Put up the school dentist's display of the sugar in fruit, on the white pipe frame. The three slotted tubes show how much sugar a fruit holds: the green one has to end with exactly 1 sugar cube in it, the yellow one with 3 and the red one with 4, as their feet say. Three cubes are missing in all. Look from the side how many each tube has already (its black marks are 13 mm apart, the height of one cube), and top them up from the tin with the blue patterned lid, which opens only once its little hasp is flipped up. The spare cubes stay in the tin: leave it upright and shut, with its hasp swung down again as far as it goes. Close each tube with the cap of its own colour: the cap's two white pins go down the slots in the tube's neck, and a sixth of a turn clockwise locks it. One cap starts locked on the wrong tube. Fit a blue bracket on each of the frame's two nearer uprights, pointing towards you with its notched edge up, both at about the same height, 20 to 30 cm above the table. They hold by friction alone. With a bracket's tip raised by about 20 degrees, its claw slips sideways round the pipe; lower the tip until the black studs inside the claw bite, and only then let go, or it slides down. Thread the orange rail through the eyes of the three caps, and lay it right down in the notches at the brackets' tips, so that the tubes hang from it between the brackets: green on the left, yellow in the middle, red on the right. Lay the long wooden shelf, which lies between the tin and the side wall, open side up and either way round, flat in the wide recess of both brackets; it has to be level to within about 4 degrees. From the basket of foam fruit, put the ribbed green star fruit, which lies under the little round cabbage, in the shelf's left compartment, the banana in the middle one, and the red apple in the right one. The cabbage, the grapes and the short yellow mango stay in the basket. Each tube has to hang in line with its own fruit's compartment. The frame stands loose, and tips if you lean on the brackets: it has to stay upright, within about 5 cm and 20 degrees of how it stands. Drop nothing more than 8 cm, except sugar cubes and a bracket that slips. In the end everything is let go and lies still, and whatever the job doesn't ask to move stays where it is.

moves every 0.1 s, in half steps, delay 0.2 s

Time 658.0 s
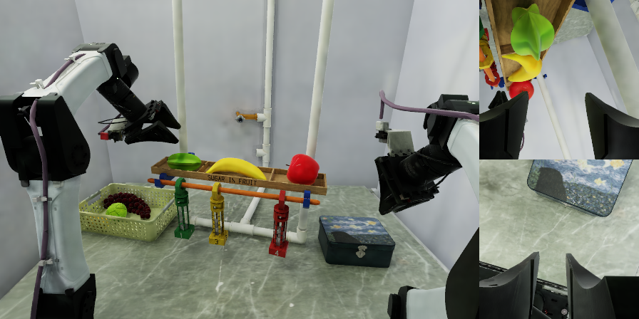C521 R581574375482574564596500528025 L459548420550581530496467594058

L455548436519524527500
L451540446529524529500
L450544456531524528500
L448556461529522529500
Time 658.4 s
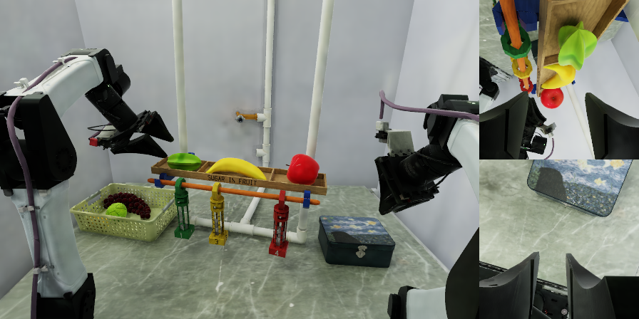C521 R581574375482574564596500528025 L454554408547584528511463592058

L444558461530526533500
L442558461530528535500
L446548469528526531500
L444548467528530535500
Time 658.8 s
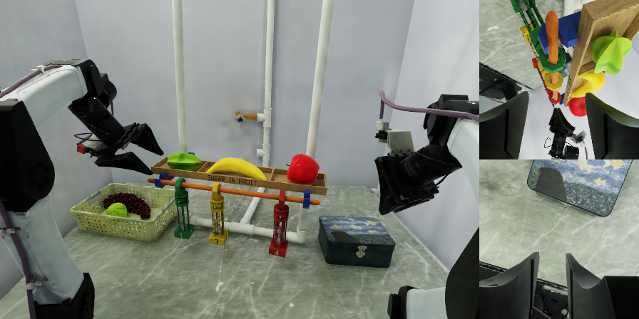C521 R581574375482574564596500528025 L448561398541585532525455586058

L442548465528536537500
L440546463526540541500
L440540463526544543500
L442530471524546543500
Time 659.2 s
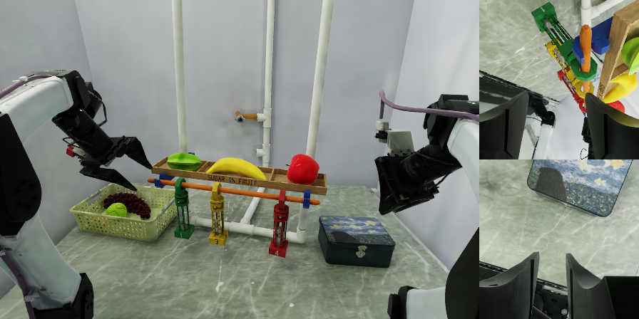C521 R581574375482574564596500528025 L441568391536586537542450575058

L445528475522548543500
L449522478520548543500
L451520478518548543500
L455516480518548541500
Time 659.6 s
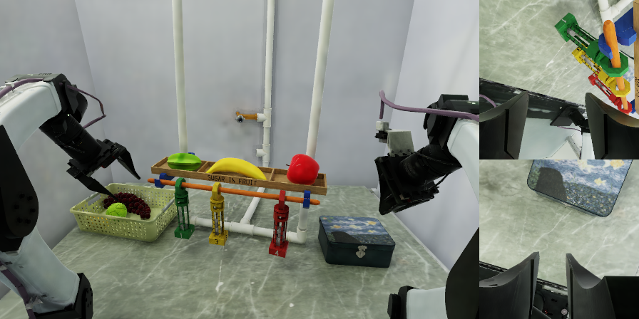C521 R581574375482574564596500528025 L435570386530586542565450557058

L455514480518546541500
L457512482518546541500
L459512482516546539500
L461512486518546539500
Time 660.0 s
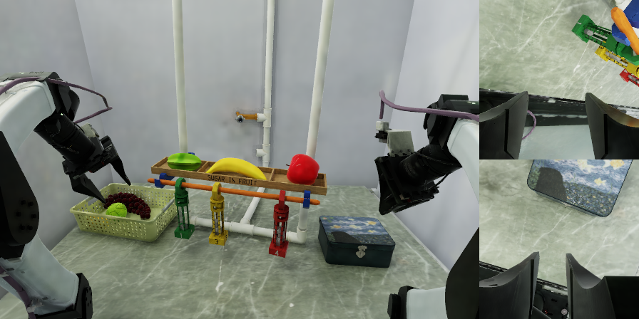C521 R581574375482574564596500528025 L431570384525585546581456538058

L463512486518544539500
L465516488520544539500
L465514490522542539500
L464518494524542539500
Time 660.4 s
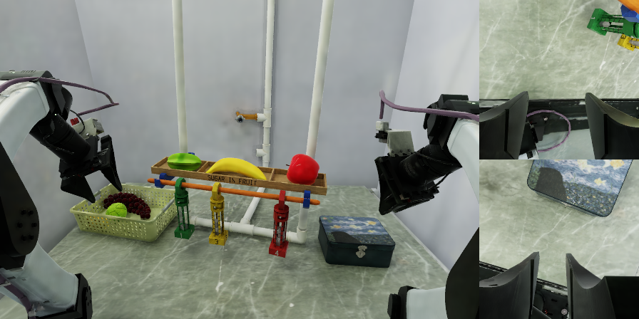C521 R581574375482574564596500528025 L427570381522584550594468512058

L464518498528540539500
L472516505521530529500
L478514509519526523500
L483512513517524519500
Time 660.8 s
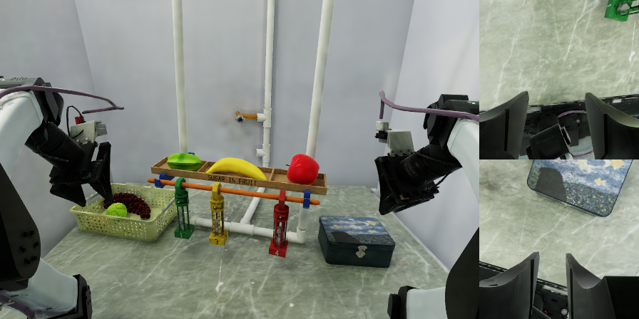C521 R581574375482574564596500528025 L423573377517581556598484493057

L481514511517522517500
L482514509517520517500
L485514511517520515500
L487514511515520513500
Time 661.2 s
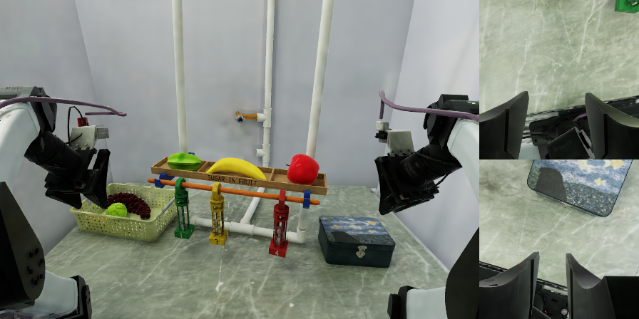C521 R581574375482574564596500528025 L421574376516578560598493483057

L489508513512514509500
L491504514508510506500
L495500514506508504500
L493504516
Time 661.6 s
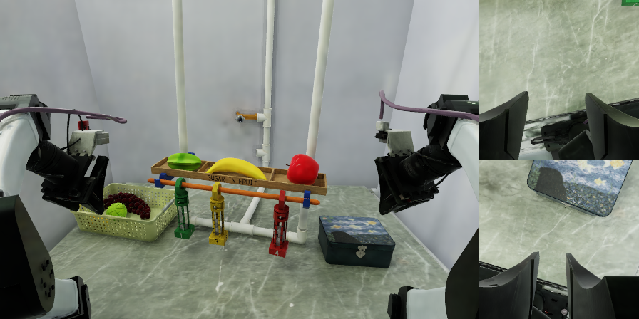C521 R581574375482574564596500528025 L420575376516576563597500476057

L493504514
L493504514
L495504512
L496504510
